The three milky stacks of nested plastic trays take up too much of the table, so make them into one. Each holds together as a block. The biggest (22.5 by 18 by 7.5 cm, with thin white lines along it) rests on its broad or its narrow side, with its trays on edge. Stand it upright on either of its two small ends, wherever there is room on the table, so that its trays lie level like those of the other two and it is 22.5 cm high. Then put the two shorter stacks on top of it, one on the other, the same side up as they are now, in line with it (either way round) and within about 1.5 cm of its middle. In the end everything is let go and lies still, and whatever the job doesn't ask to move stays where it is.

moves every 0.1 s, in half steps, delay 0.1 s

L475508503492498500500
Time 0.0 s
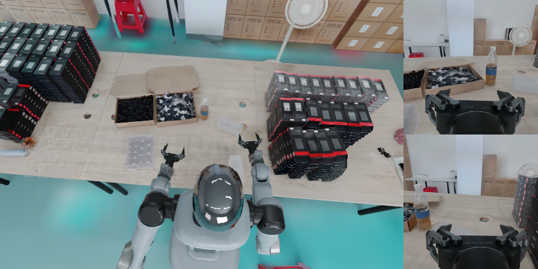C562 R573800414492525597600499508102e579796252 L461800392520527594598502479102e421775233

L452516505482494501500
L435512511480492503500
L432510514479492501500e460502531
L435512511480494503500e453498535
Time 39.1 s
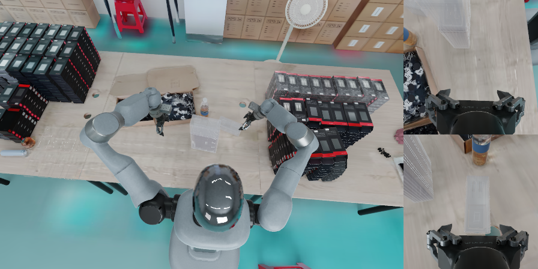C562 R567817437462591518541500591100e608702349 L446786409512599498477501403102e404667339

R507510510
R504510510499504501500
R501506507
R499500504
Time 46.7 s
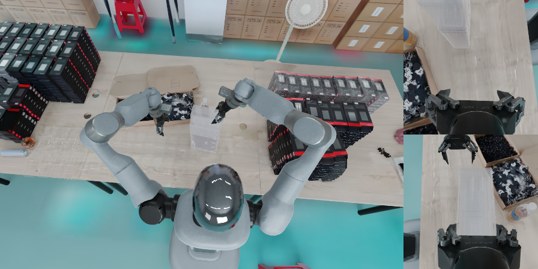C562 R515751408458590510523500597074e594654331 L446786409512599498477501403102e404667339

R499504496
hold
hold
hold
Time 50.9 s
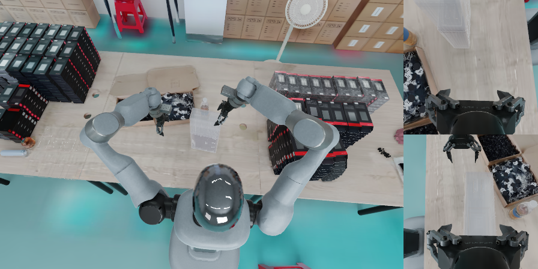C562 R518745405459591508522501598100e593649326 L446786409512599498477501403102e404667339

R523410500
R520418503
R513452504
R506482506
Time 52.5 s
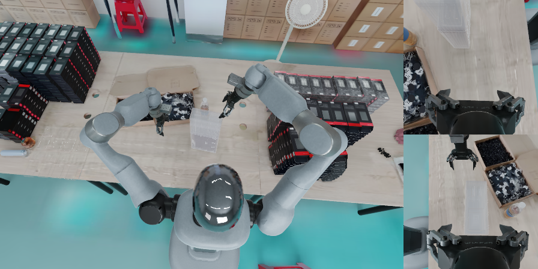C562 R522728405459591509522500597100e593644319 L446786409512599498477501403102e404667339

done
